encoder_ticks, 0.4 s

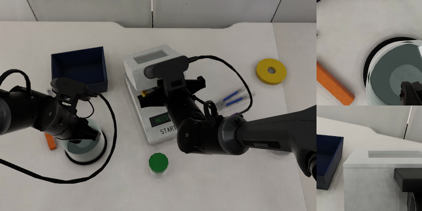R joints 46 113 -53 48 -39 -31, 388 6 158, 84 32 -43, 36 -93 1, 0. L joints -20 94 -39 0 22 0, 280 196 87, 24 -9 -97, -33 -94 0, 19. Camera 3 7 713, 49 1 -87, 1 -100 0
2577,3328,1446,2590,1600,1694,0,1820,3118,1606,2043,2302,2048,19

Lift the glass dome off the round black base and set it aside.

2541,3343,1326,2599,1645,1631,0,1820,3113,1603,2043,2309,2049,13
